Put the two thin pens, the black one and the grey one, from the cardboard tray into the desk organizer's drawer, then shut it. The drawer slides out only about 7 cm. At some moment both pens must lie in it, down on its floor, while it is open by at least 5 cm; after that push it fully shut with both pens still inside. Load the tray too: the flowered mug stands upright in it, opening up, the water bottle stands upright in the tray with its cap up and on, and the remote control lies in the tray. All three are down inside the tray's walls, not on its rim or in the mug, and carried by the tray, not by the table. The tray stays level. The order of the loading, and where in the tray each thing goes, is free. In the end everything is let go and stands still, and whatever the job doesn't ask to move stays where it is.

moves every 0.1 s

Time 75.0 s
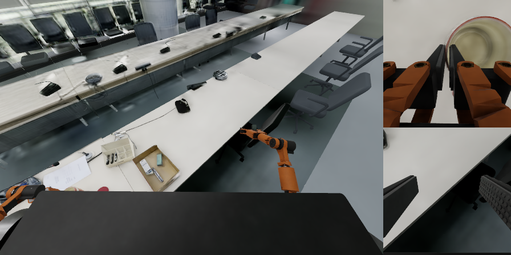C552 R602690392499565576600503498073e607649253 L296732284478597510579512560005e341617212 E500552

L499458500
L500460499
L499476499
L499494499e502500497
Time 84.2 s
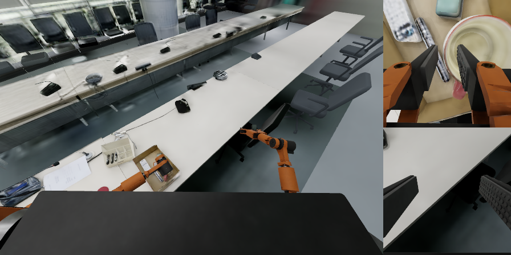C552 R602690392499565576600503498073e607649253 L445742333481597516593512535025e413650260 E500552

L500480500
L501476500
L500474500
L500471500
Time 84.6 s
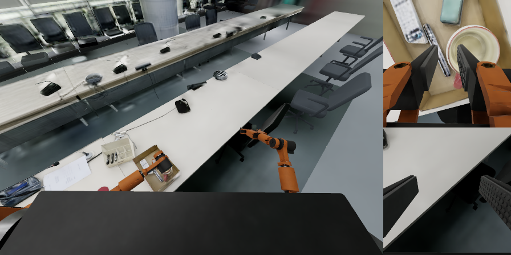C552 R602690392499565576600503498073e607649253 L445731334481597516593512535025e413650260 E500552

L500470500
L500482500
L500496500
hold
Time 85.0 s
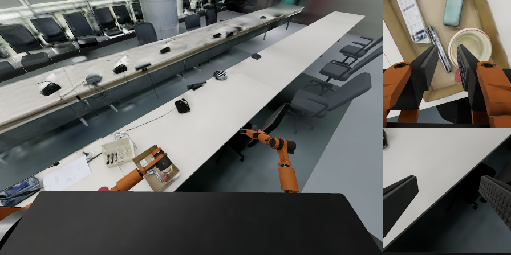C552 R602690392499565576600503498073e607649253 L445725334482597516593512535025e412650260 E500552

hold
L485498497500498500500
L470497494501495501500
L469497494501495502500
L469497493501495501500
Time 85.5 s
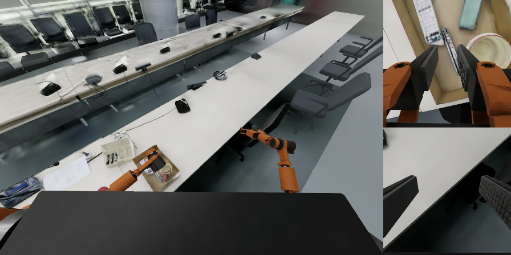C552 R602690392499565576600503498073e607649253 L435724332479596516591513540025e406650257 E500552

L466496493502494501500
L467497493501494502500
L467497493501495502500
L466496493501495501500
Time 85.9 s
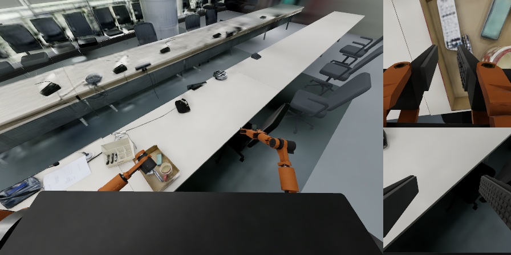C552 R602690392499565576600503499073e607649253 L420722329476596517587514548025e399651252 E500552

L468497493501494501500
L468497493502494501500e488500485
L467497493501495501500
L467497493501495502500
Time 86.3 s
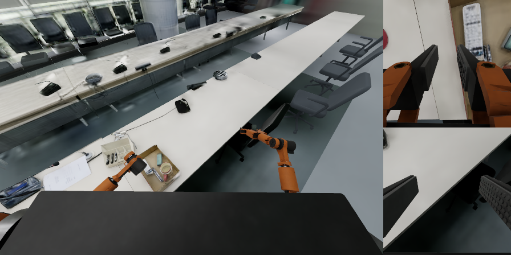C552 R602690392499565576600503499073e607649253 L406721326473595516582514555025e392651246 E500552

L467496493501494502500
L466496492501494501500
L468496494502495501500
L468497493502495501500
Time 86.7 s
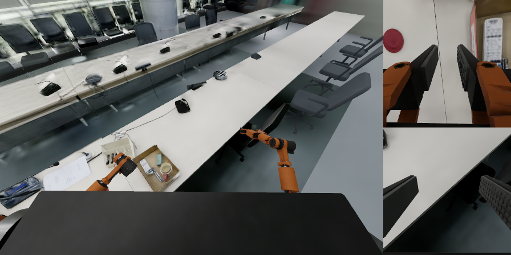C552 R602690392499565576600503499073e607649253 L392719323470594516577515562025e386649241 E500552

L466497493501494501500
L467497493501494502500e492498488
L468496492501494502500e494498486
L467496491501494501500
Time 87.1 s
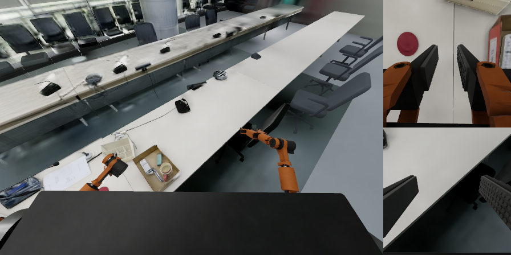C552 R602690392499565576600503499073e607649253 L378718320466593514571515569025e381648236 E500552

L468496491502495501500
L470496490502495501500
L468496487501494502500
L470497488501494502500
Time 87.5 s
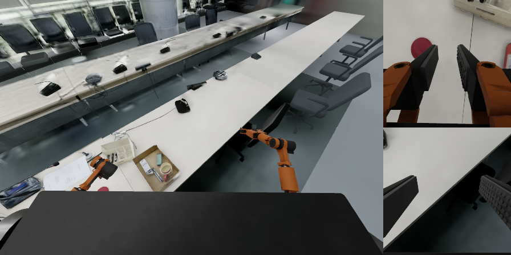C552 R602690392499565576600503499073e607649253 L364716316463592514564515575025e376646230 E500552

L471496487501494501500
L470496484501494501500e497497483
L471496484502494501500e500498482
L473497482502494501500
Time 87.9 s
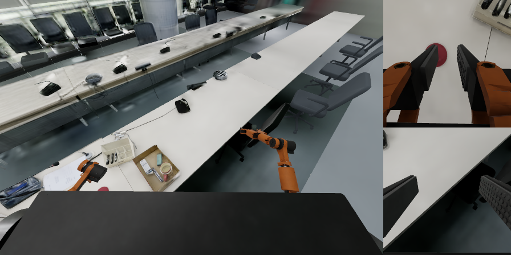C552 R602690392499565576600503499073e607649253 L351714309460591512557514581025e373644223 E500552

L473496481501494502500
L474496481501494502500
L475496479502493501500
L474496476502493501500
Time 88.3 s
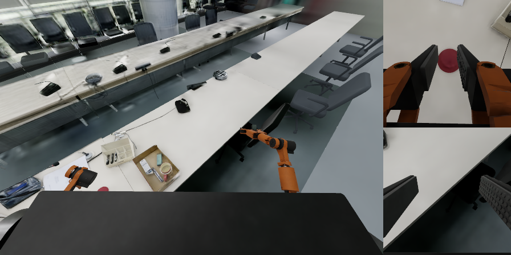C552 R602690392499565576600503499073e607649253 L340713301457590510548513587025e372642215 E500552

L476496477501494502500
L477496475501494502507e506497480
L478496474502493501507e509497478
L480497474501493501505
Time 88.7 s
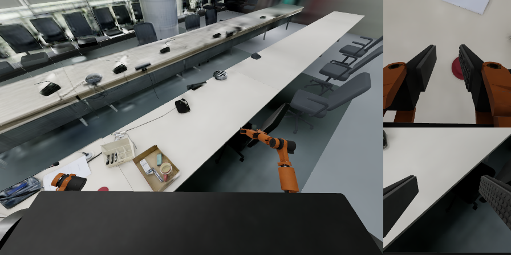C552 R602690392499565576600503499073e607649253 L330711290454589508540512591030e373640207 E500552

L481496472501494501505
L482495470502494501500
L483496472501494502500e511496479
L484497470501494502505e514497480
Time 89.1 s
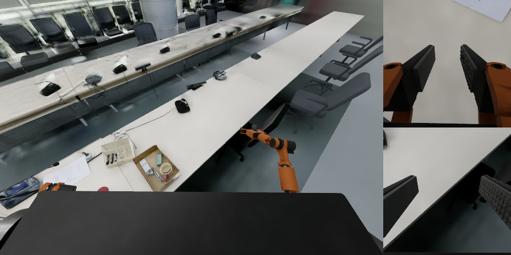C552 R602690392499565576600503498073e607649253 L322709278452587506531511595034e375637198 E500552

L486497469502494501505
L487496469501494501500
L488496469501494501505
L488496468501494501500
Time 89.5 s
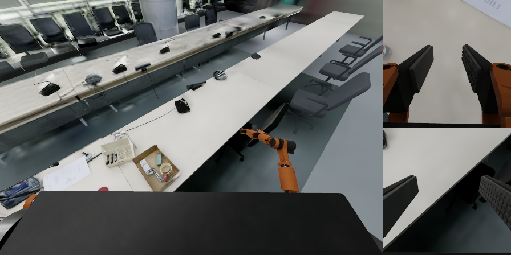C552 R602690392499565576600503499073e607649253 L316707265450586503522509597039e379634189 E500552

L489497468501495501500e518495481
L490497468501495501505e521496481
L491497467502494501500
L491497467502494502500
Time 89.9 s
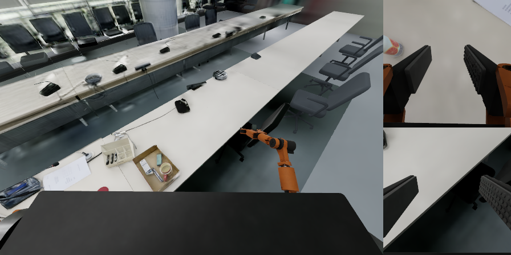C552 R602690392499565576600503499073e607649253 L312706252448585501514507599043e385631180 E500552

L491497467501494502500
L491496467501495501500
L491496468501495501500
L491496467501494501507e518495488
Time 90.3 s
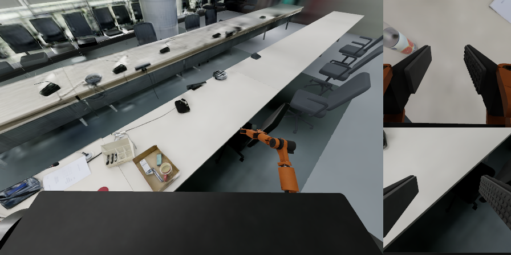C552 R602690392499565576600503499073e607649253 L308704238446584499506505600044e390627173 E500552

L490496467501494501507e520495489
L492497469501494501505
L492497468501495501505
L491497466502495501505
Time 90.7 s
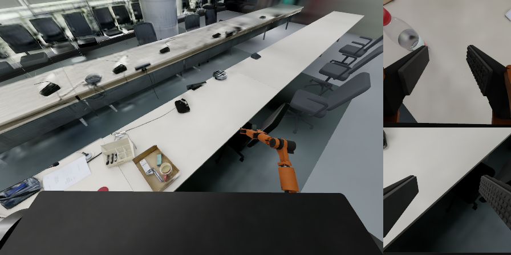C552 R602690392499565576600503499073e607649253 L304703225445583496498503600050e396624168 E500552

L491496467502494501500
L491496468501494501505e513495493
L490496467501494501500e514496494
L491496468501494502500
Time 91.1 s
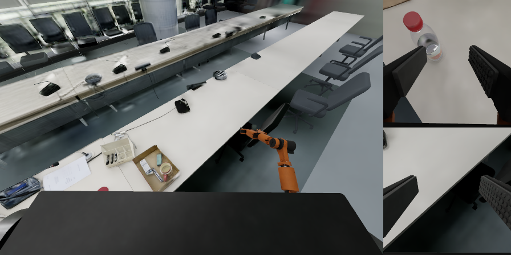C552 R602690392499565576600503499073e607649253 L299701211444583493489501599054e401621164 E500552

L491500474501496501500
L489502478501497501500
L490501483501497501500
L492501486
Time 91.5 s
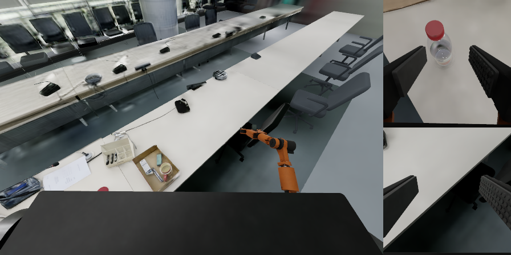C552 R602690392499565576600503499073e607649253 L296702202444582491484500599054e402618162 E500552

L494501489500498500500
L495501491e502502502
L497501495e504503503
L497502498
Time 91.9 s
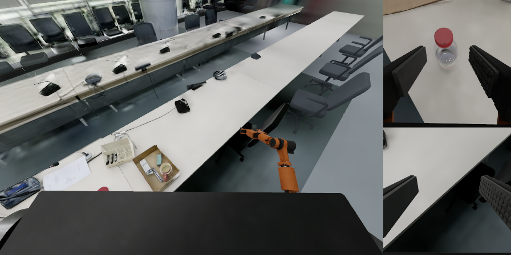C552 R602690392499565576600503499073e607649253 L293702199443582490483500598054e401618162 E500552

L496503499
L496503500
L496503500
L496502499
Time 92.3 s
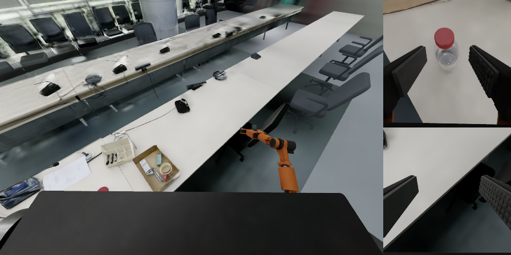C552 R602690392499565576600503499073e607649253 L292703198444582490482500598054e400619163 E500552

L496503499
L498502500
hold
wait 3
L491504496
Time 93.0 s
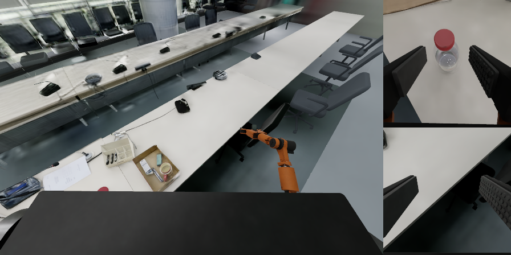C552 R602690392499565576600503499073e607649253 L291705198444582490482500598054e399619163 E500552

L483508492
L485510494
L490510498
L492510499
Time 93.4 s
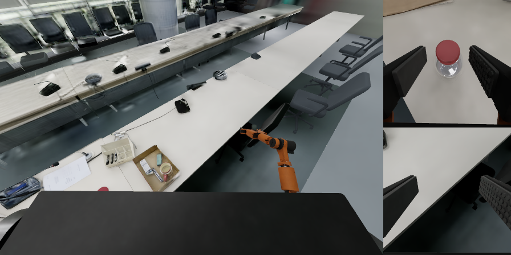C552 R602690392499565576600503499073e607649253 L285708195444582490482500598054e395619164 E500552

L492511499
L495507499500500500466
L499501500501500500466
L500500500500500500476
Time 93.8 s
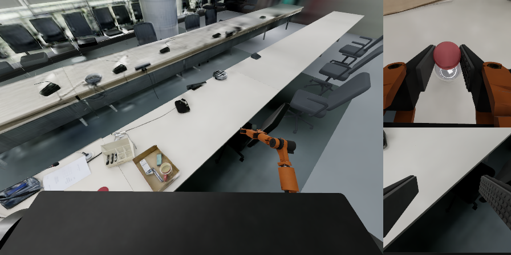C552 R602690392499565576600503499073e607649253 L283711196444582491483500599030e393620165 E500552

L500500500500499500491
L500500500500500500491
L500500500500500500491
L500490500
L500481500
L500475500
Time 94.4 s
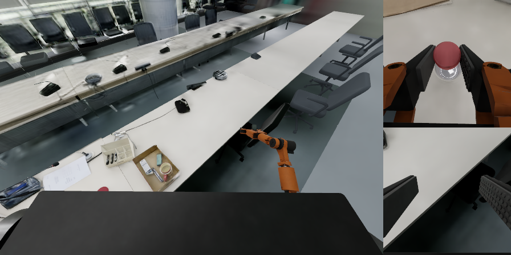C552 R602690392499565576600503499073e607649253 L283706196444582491482499598030e393618163 E500552

L500472499
L500468499
L499465499
L499466499
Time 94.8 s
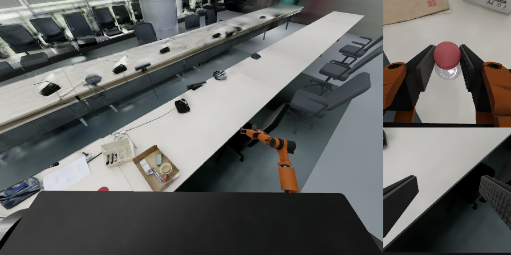C552 R602690392499565576600503499073e607649253 L283693196444582491482499598030e392612159 E500552

L499468499e499489493
L500483499e501497498
L500495500
hold
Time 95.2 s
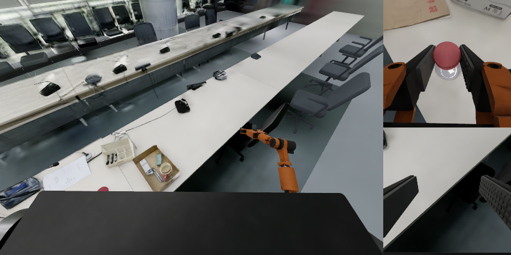C552 R602690392499565576600503499073e607649253 L283686196444582491482499598030e391609157 E500552

hold
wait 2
L504500515500503500490
L508500529500505500490
L508500530500505500490
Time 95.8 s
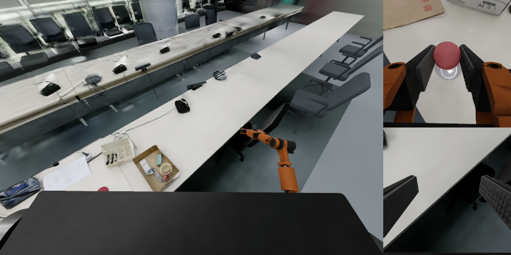C552 R602690392499565576600503499073e607649253 L285686203443582493487500599030e391611159 E500552

L508500531500505500490
L509500533500506500490e501516512
L509500533500506500490e502517513
L509500534501505500490
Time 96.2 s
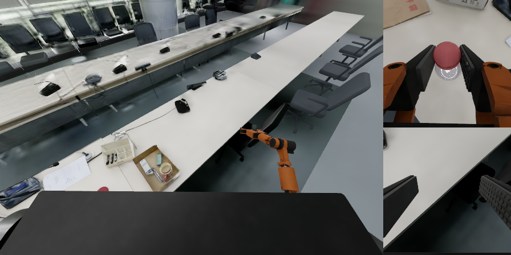C552 R602690392499565576600503499073e607649253 L289686217443582498495500600030e390617163 E500552

L509500533500506500490
L509500533500506500490
L509500533500506500490
L509499535500506501490e499517517
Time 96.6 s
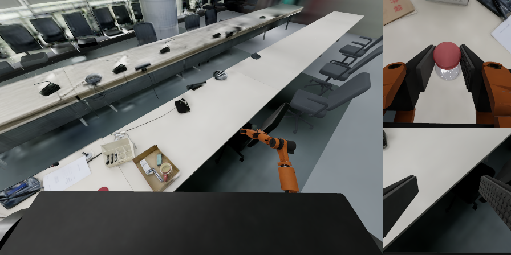C552 R602690392499565576600503499073e607649253 L293686231443582503504500600030e389622169 E500552

L508500534500506501490e520540538
L509501535501505500490e533552556
L510500535502504499490
L510500535502504499490
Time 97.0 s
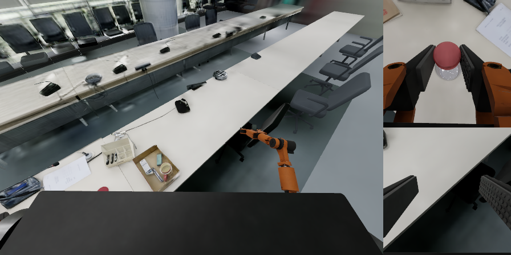C552 R602690392499565576600503499073e607649253 L297686245443582507513500599030e400639190 E500552

L509500535501505500490
L510501535501505500490
L510500534501505500490e517516545
L511500534501505500490e517513546
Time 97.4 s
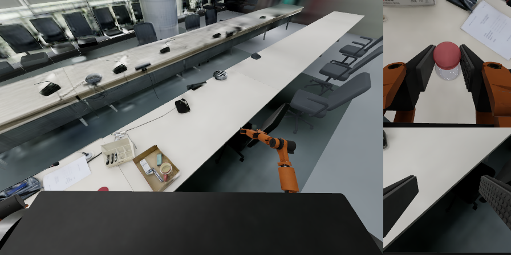C552 R602690392499565576600503499073e607649253 L301686259444582513522500598030e407648210 E500552

L512500534501505500490
L511500532500505500490
L512500532500505500490
L514500532500506500490
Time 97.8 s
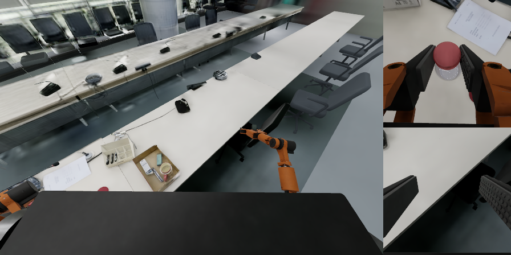C552 R602690392499565576600503499073e607649253 L306686273445582517530501595030e413651224 E500552

L514500532501506499490
L515499532501506500490
L516500531500506500490e519499529
L518500531501505499490
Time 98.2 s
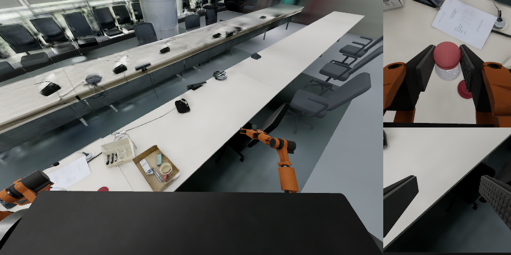C552 R602690392499565576600503499073e607649253 L313686286447582522538500592030e419651236 E500552

L518500529501506500490
L519500529500506500490
L519500530500506500490
L520499528500506500490
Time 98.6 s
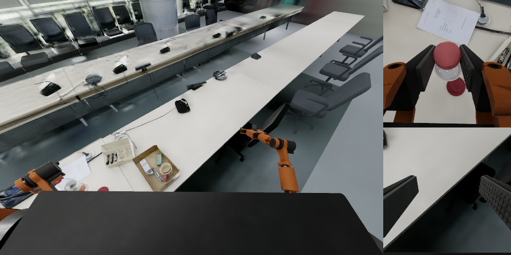C552 R602690392499565576600503499073e607649253 L321686298449582527547500588030e425650242 E500552

L521499526500506500490
L521500527501506500490
L522500526500506500490
L525500526500506500490
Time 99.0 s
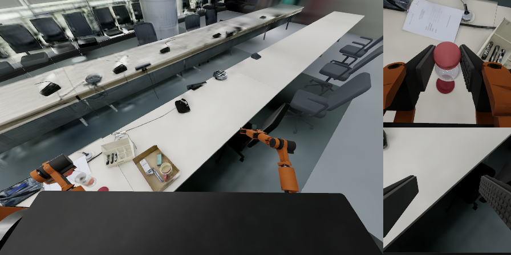C552 R602690392499565576600503499073e607649253 L330686309452582531555500584030e432648248 E500552

L524500524500506500490
L524500522500506500490
L526500523500506500490
L527500523500506500490
